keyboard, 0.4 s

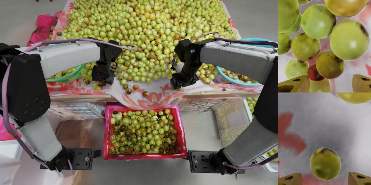R 199 525 275, 1 100 -3, 95 0 30, 43. L -196 525 306, -30 95 6, 95 30 -9, 40. Camera 940, -1 91 42, 100 2 0

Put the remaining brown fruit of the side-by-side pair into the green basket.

R> f14 x1 L> a3 f13 w1 x1
